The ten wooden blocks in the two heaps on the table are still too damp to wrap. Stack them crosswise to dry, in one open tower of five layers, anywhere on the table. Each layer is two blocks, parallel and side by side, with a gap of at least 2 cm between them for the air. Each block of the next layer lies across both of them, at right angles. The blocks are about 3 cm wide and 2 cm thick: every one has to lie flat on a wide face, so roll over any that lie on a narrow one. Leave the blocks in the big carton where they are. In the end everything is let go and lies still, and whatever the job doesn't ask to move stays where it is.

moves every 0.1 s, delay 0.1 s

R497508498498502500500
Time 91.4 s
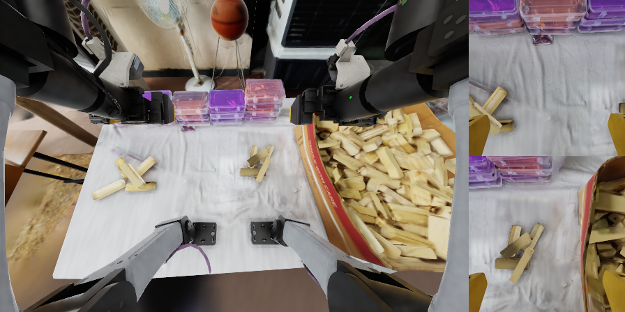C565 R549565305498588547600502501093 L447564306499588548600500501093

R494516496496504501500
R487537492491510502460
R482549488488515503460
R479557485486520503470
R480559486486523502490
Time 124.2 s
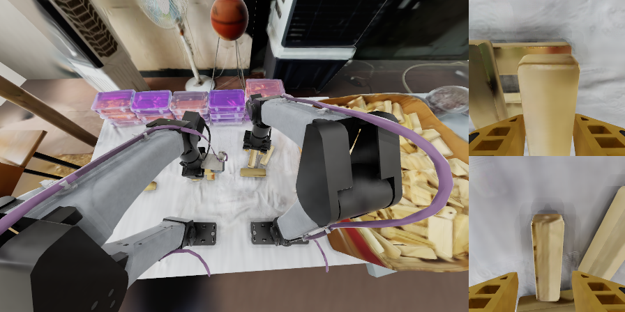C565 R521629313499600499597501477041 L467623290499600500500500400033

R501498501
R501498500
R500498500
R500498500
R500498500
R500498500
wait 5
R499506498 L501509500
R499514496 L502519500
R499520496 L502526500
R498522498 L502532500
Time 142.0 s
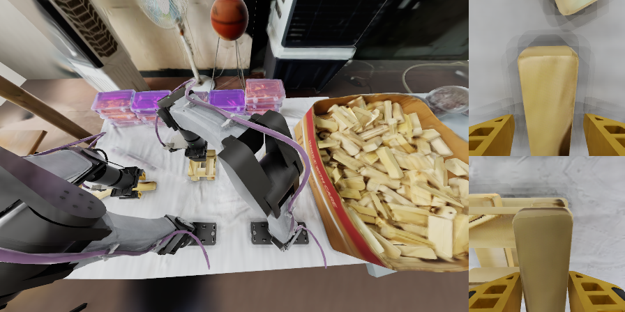C565 R468620305499600499499501600032 L405637277500600500493500600052

R499504500 L499502501
R499505500500500502514 L500501501500500500460
R499505500500500502510 L500501501500500500460
R499505501500500502508 L500501500500500500475
L500500500500500500478
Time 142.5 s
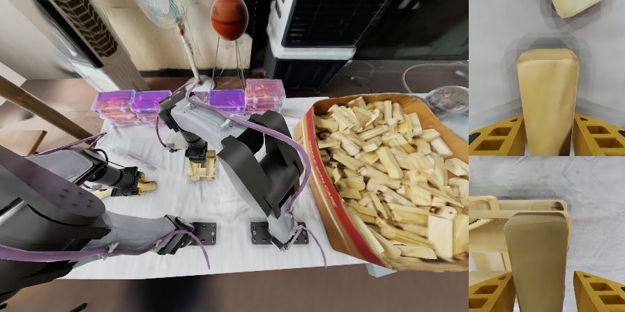C565 R468622305499600500499500600042 L405637278500600500493500600032

R502472499501503503500 L507479503500500501478
R506446497501506503500 L513457505501501502478
R523441499501520503509 L535447509
R540442501501534504509 L553441513502502503490
R557462500499545502505 L568446513500502501490
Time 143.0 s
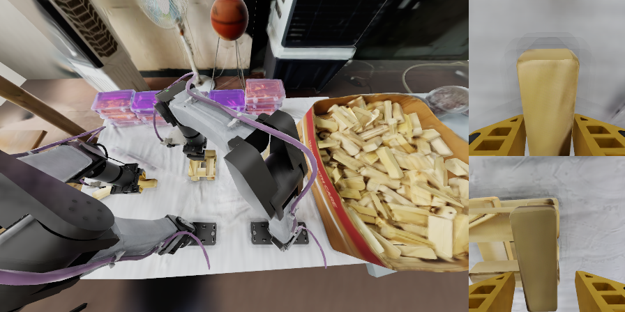C565 R470611307495600504512497599051 L412627282497600503496497600032

R564483498496549500500 L576455507498500499490
R562501495494550499500 L578462501495498497490
R558507496495550500500 L577462499495496498490
R554508500498551501500 L574463500496495499490
R551507505501551502500 L571462503498494501490
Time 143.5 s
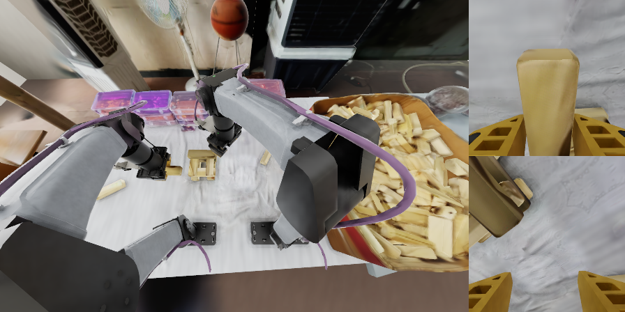C565 R499612307499600499573501568051 L447613289499600502507498600032

R549508508502551502500 L562473502499493501490
R548510509503550502500 L555484500498492502490
R548511509503550502500 L537496496497492501490
R548511509503550502500 L525503497497492501490
R549510510503550501500 L511502497498494501490
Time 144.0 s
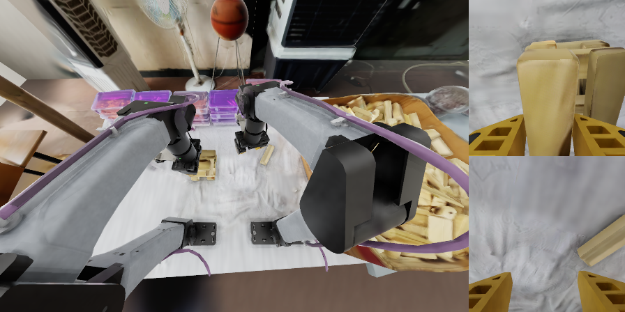C565 R518619309499600498599501516051 L467611291500600500505500600032

R548510510503550501500 L504499498500495501490
R542513509503545500500 L501497499
R537517508502540500500 L500497499
R525521508501530499500 L500497498
R516524508500522498500 L500497498
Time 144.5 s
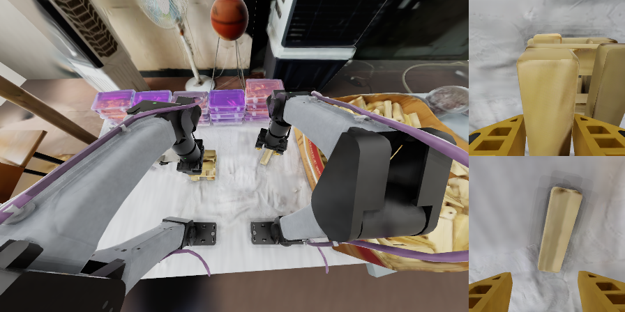C565 R536625312499600501592501462051 L468612291499600499500501600032

R507520506499513498500 L500497498
R504513503499507499500 L499497498
R504505502500504499500 L499497499
R504503500500503499500 L498497499
R504503498499503499500 L498497499
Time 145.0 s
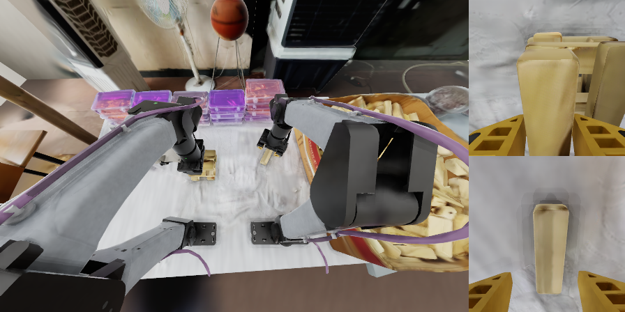C565 R536629314499600501589502454051 L468612291499600499500501600032

R503503498498502499500 L498498499
R503502498 L498498499
R502501499 L498499498
R502501499 L498500498
R502500499 L499500498
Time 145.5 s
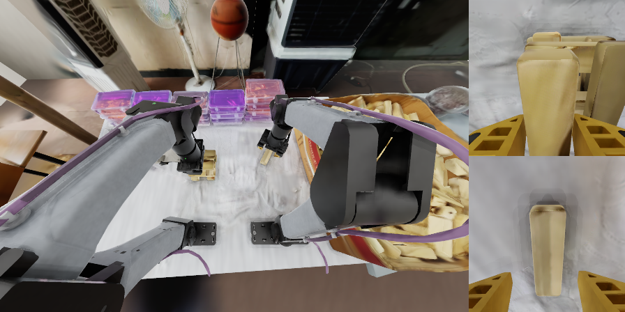C565 R537630313499600501588501452051 L468611291499600501500499600032

hold
hold
hold
hold
hold
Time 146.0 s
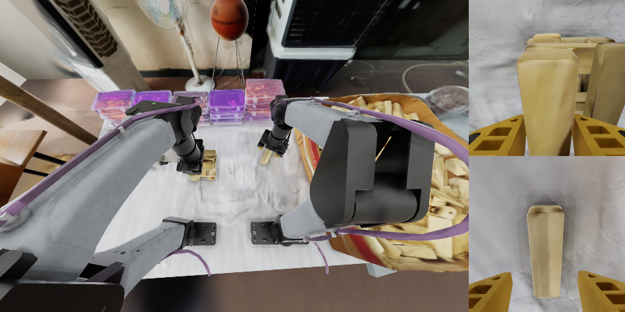C565 R537630313500600500588500452051 L468611291499600500500500600032

hold
hold
hold
R500499502
R500499502
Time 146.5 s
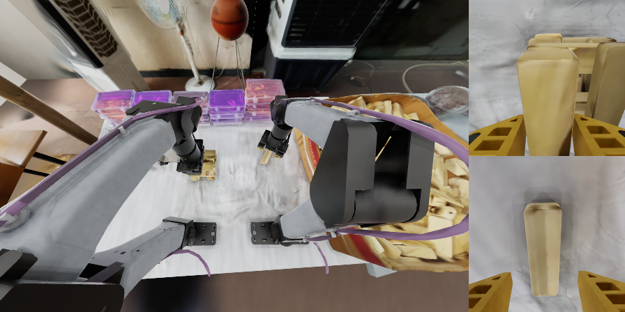C565 R537630313500600499588500452051 L468611290499600500501500600032

R500499502
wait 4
R499508500 L500510500
R499516500 L499520500
R499521500 L500526502
R500525500 L501526510503500500490
R500522498 L502519515505500499490
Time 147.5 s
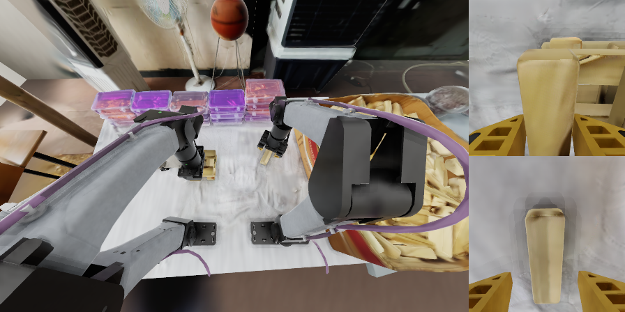C565 R537633313500600499588500452051 L467617286498600495500505600032

R500519499 L502515516505500499490
R499513500 L502511515504500499490
R500510499 L501508513503500500490
R500508497 L501506511
R499508496 L501506510
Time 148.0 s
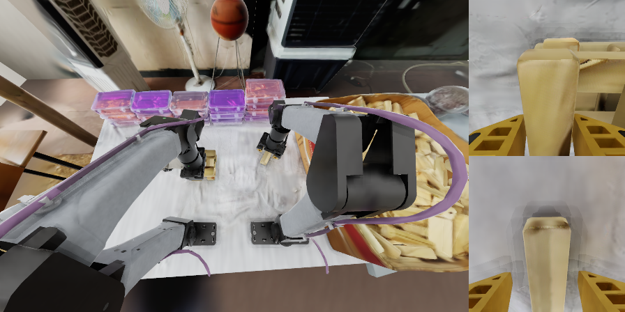C565 R537636314500600500588500452051 L467620288498600498501502600032

R499508496 L501506510
R500508495 L501506510
R500506496500500500460 L501505508502500500514
R499504499501500500460 L501504507502500499511
R499502501501500500477 L501504507502500499509
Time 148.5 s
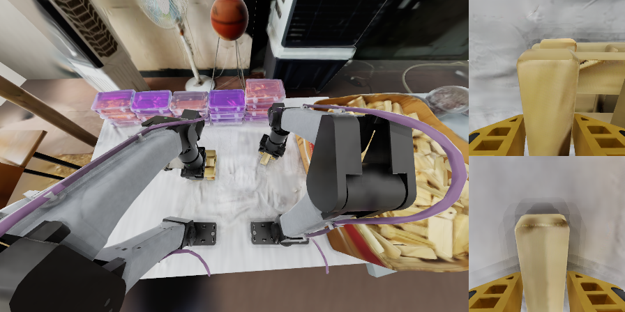C565 R537638313500600499588500452029 L467621290498600499501501600043

R500501501501500500480 L500502503
R499477501502500500480 L498477500501500499500
R498454501503499500480 L497454497502499499500
R479442498503494500490 L475450493502496499510
R460435495504489500490 L451454486502492499510
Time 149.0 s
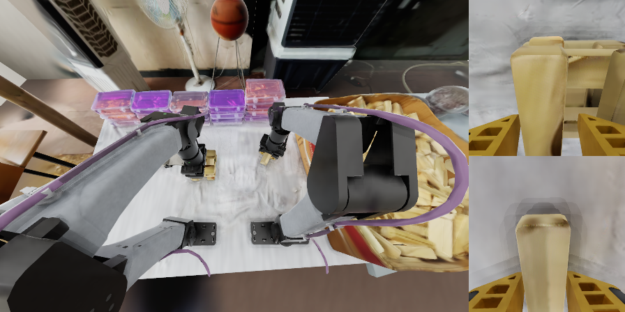C565 R537633313500600500588500452029 L466614293499600503499497600046

R442444486502485500490 L433476475498490499506
R434456478499485500490 L431490472496494499500
R436463475498487500490 L435499476497497498500
R438463477499489500490 L437504479498499498500
R438461479500490500490 L438509483498499498500
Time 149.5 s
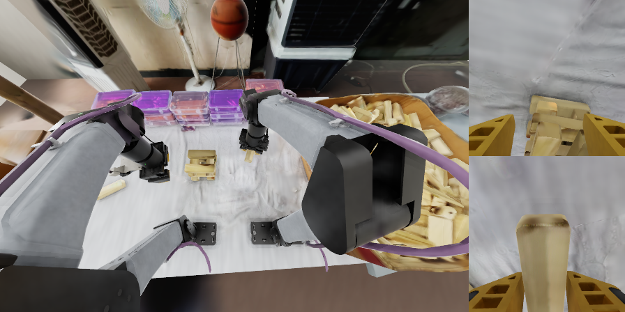C565 R511620308500600501597501476029 L435611285497600502474498597051

R438461480500490500490 L436513488500499498500
R439465479499489499490 L432511494503499499500
R441471478497489498490 L428508498505498501500
R449480478496491497490 L425506501506498502500
R456485479496492497490 L425507501506497502500
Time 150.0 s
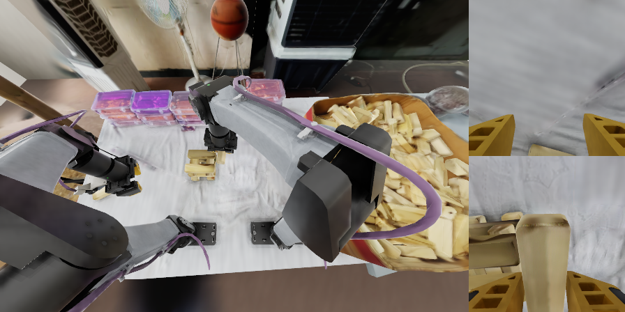C565 R483609302497600504600503496029 L409619277502600496461504592051

R471494482496495497490 L425508499506496502500
R481500485496497497490 L425509498506495502500
R493500489496500498490 L433510499505495502500
R497496493 L441512500504496502500
R498492495 L459512503503498501500
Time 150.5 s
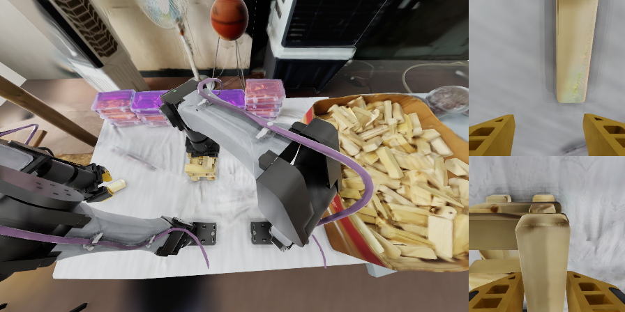C565 R475611299500600501600500501029 L381626274501600498450503587051

R498491495 L471513504502499501500
R498491495 L483506504
R498493495 L488500504502501502500
R498496495 L490495503503501502500
R499498495 L490493503503501502500
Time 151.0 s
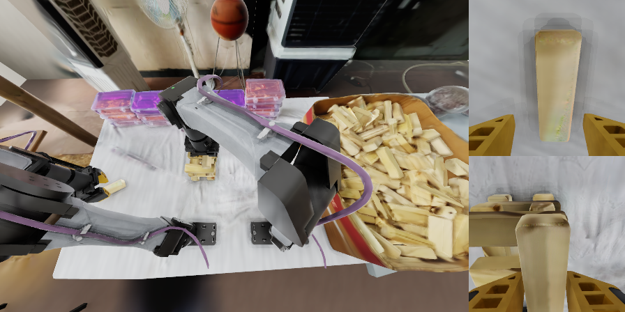C565 R475609298500600500600500500029 L376631275502600497449503586051

R499499497 L491493503502501502500
L491494503502501502500
L494496502
hold
hold
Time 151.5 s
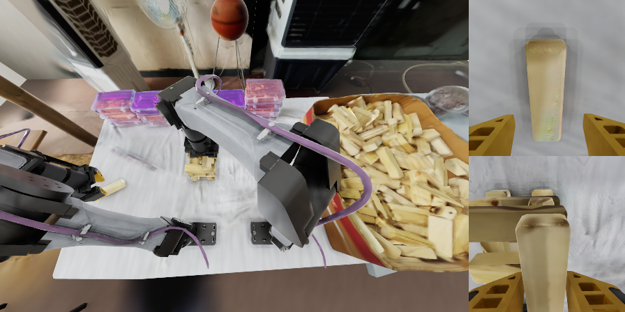C565 R475608297501600499600499500029 L373629275499600499449501586051

hold
hold
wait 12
R499507501 L501508499
R499514501 L501516499
R499519501 L501521499
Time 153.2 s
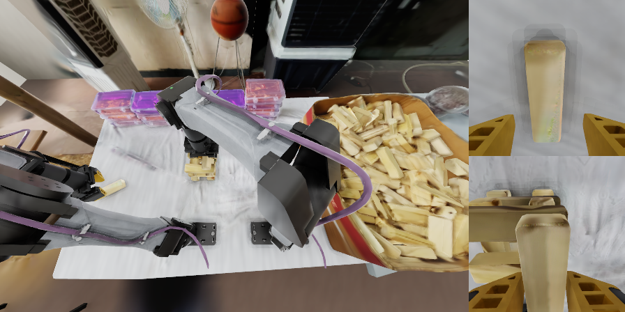C565 R475609298500600500600500500029 L373630275500600499449501586051

R501524499 L501525500
R502521498 L501522500
R501517499 L500518500
R501513499 L499512500
R502511498 L500509500
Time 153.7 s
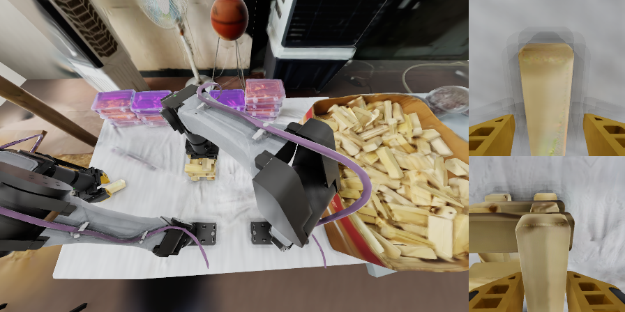C565 R474613298499600501600501500029 L373636275501600498449502586052

R503511497 L501508500
R504511496 L502508499
R504511496 L502508499
R503508497 L502508499
R501505499500500499514 L502506499500500500460
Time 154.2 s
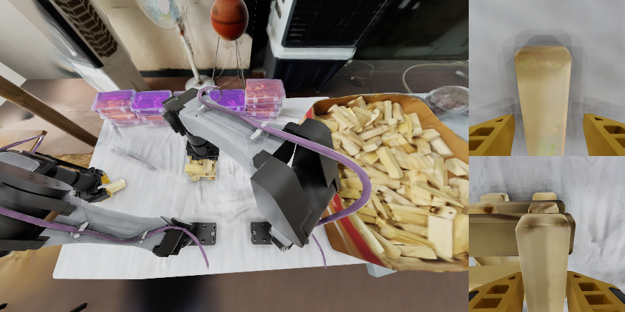C565 R475615298500600500600500500029 L373637275500600499449501586052

R500503500500500499511 L500504500501500500460
R501503500500500499508 L500502500501500500476
L500501500500500500478
R503475498501500501500 L507479502501504501478
R504449497 L514457505501507502478
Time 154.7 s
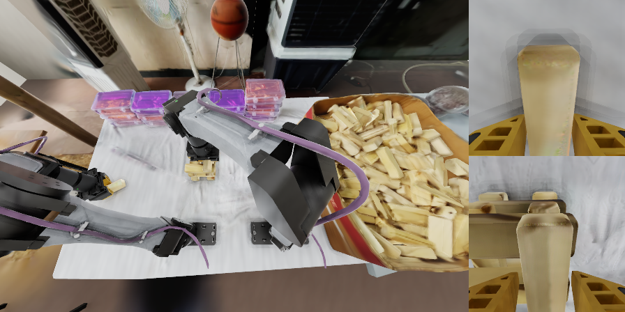C565 R475615297500600500600500501039 L373638275500600499449501586031

R522437497501500501540 L533450510501522502490
R540435497502500502540 L552445514501535503490
R566458491499499499521 L567451517500545502490
R581473493 L572460516498549500490
R586489491 L570466513498550499490
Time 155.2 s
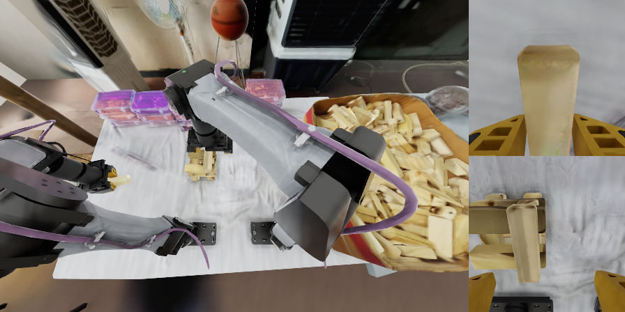C565 R488600299498600502600502498079 L390625281497600501487498599031

R582496491499496499500 L569468511498550500490
R569501494500495500500 L569468510498550500490
R558503497502494501500 L569467510498550501490
R538508501502493500500 L568468509498550501490
R524511504503493500500 L568469506497550500490
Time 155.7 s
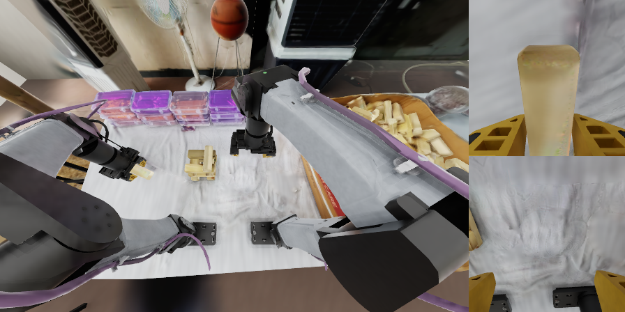C565 R517605296501600496600499496079 L420615291497600503556499583031

R511505505504493501500 L567470504497549500490
R506499505505495501500 L567471504497549501490
R504494505505497501500 L566470503497548501490
R504493504504498501500 L563468504498547502490
R505493502504499501500 L554470505499542502490
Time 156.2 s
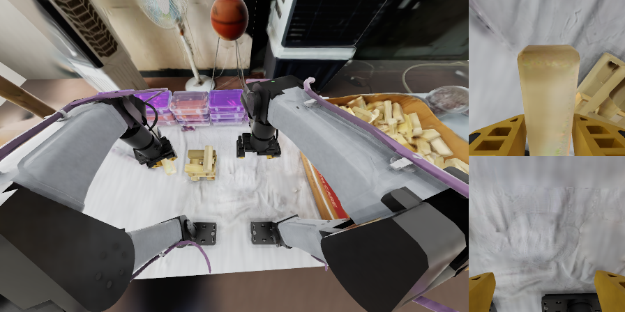C565 R518607297500600497600500500079 L445610296499600500593501537031

R505493501503499501500 L546474506501537501490
R504493501503500501500 L532486501500527500490
R502494500 L522495498500519500490
R501496500 L511497497499511500490
L506496497499506500490
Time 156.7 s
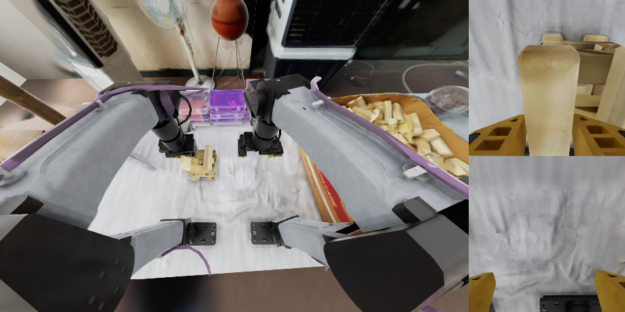C565 R519605297499600499600501501079 L458607299499600501600501502031

L503496497499503500490
L503495497
L503495497
L503495497
L502495497
L501495497
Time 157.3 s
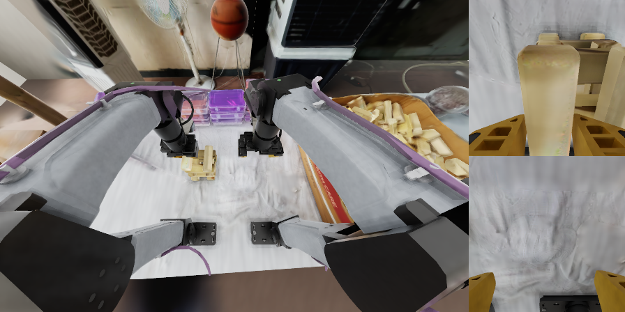C565 R519605297499600499600501501079 L459608298499600500600501500031

L500495497
L500495498
L500495499
L500495501
L500495502
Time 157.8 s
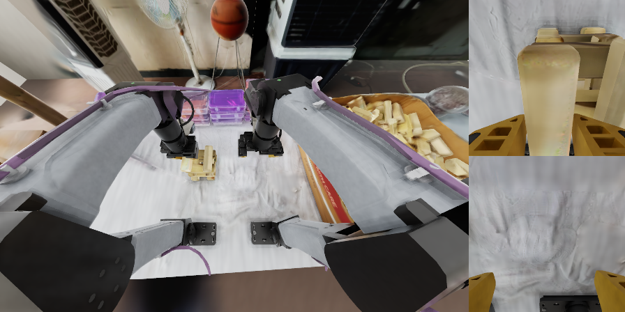C565 R519605297499600499600501501079 L459607297499600498600501500031

L500496502
L500497501
L500498501
hold
hold
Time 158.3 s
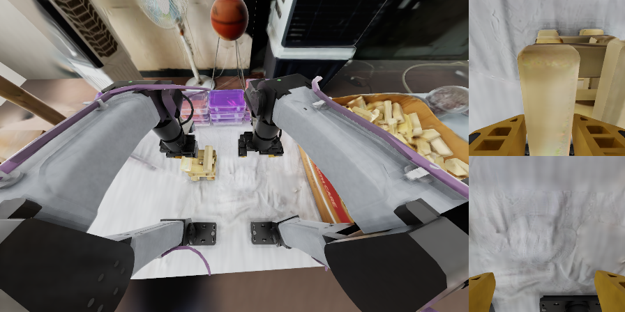C565 R519605297499600499600501501079 L459606298499600500600501500031

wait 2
L501509500
L502517499
L502524499
L501529499
L501524502
L500519505
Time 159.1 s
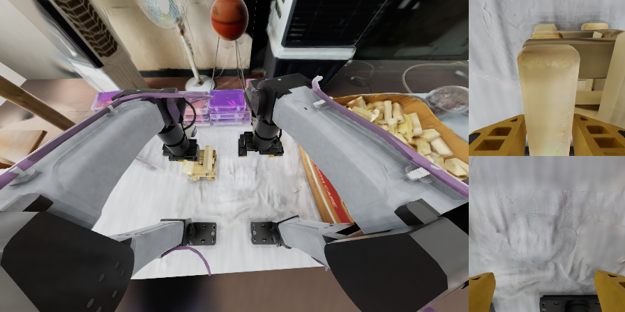C565 R519605297500600499600500501079 L460612296499600498600501499031

L500514506
L500512504
L500511502
L500511501
L500511500
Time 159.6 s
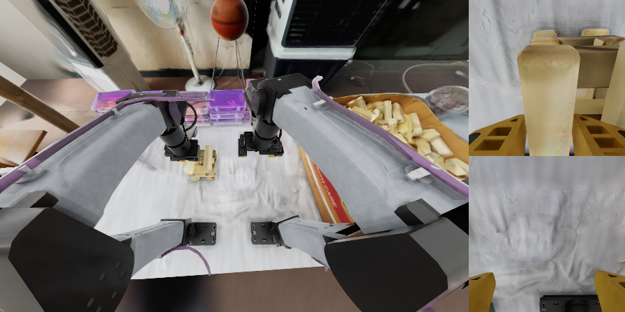C565 R519605297500600499600500501079 L460612297499600500600501499031

L500511500
L500509500500499500514
L500506501500499500510
L500505500500499500508
L500503501
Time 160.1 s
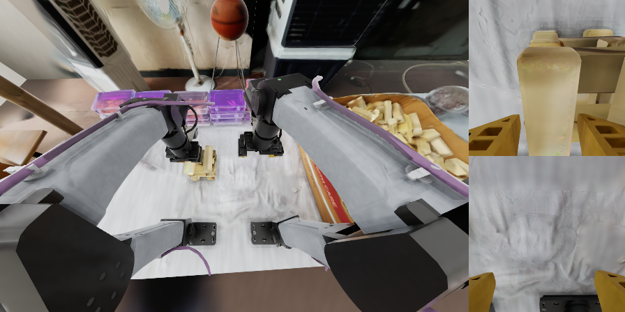C565 R519605297500600499600500501079 L460615297499600501600501499042

L500482498501499500500
L500462496
L492448496501500500538
L484440495502500500538
L476453490499500500521
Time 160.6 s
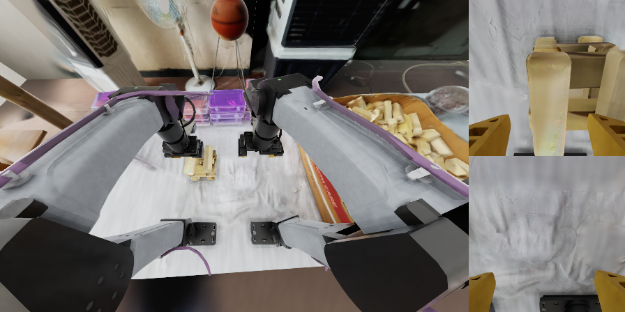C565 R519605297500600499600500501079 L459604300499600506600501500079

L471468486495501500500
L477485486493503500500
L484495489493504499500
L492500492494505499500
L496499494495504499500
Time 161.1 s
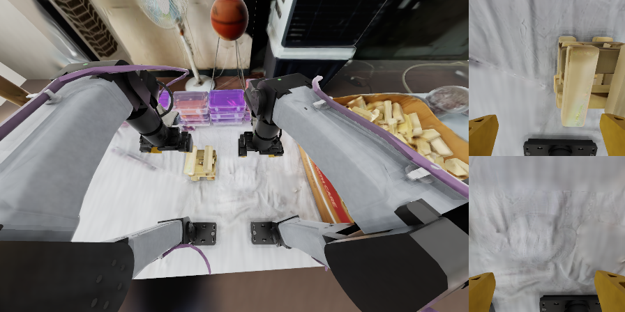C565 R519605297500600499600500501079 L450598299499600504600501502079

L498497494496503499500
L499496494497502499500
L499496494497502499500
L499496494497502499500
L499496496497501499500
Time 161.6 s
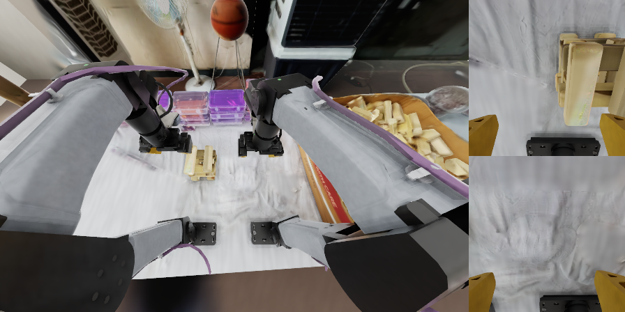C565 R519605297500600499600500501079 L450598298499600502600501500079

L499497498
hold
hold
hold
hold
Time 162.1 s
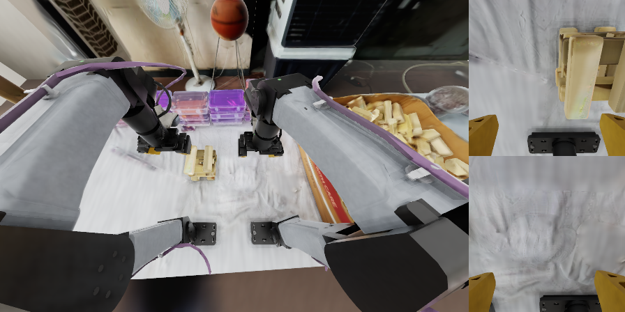C565 R519605297500600499600500501079 L450598297500600500600500499079

hold
hold
hold
hold
hold
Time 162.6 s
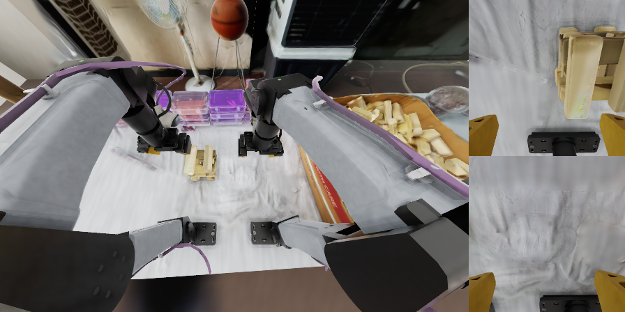C565 R519605297500600499600500501079 L450598297500600500600500499079

hold
hold
hold
hold
hold
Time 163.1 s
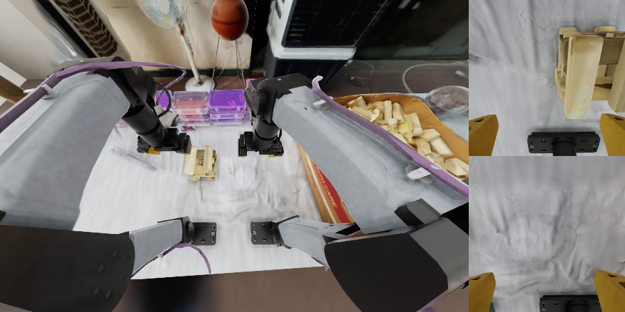C565 R519605297500600499600500501079 L450598297500600500600500499079

hold
hold
hold
hold
hold
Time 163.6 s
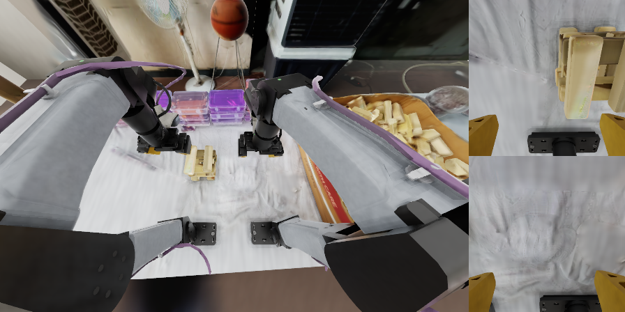C565 R519605297500600499600500501079 L450598297500600500600500499079

done
